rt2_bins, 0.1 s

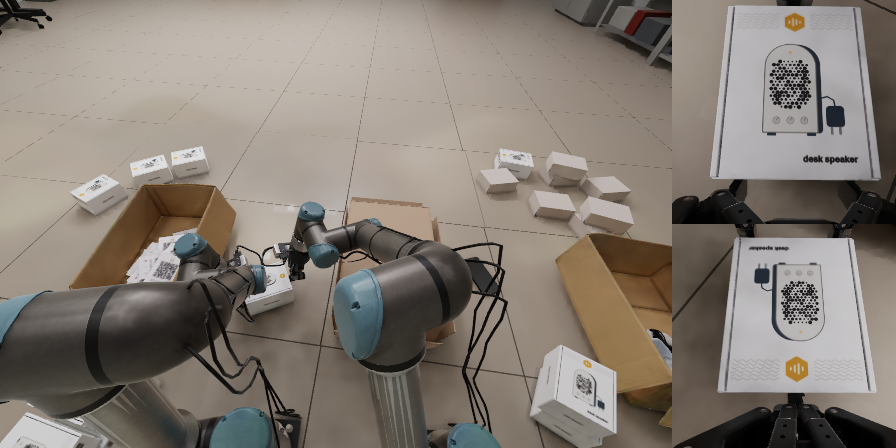R 491 226 52, -12 26 -96, 91 41 0, 0. L 418 387 43, 10 -22 -97, -91 -42 0, 88. Camera -87 50 948, 69 3 -72, 6 -100 1

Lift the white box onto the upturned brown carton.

0 129 128 135 128 127 128 254 128 128 135 128 128 128 0
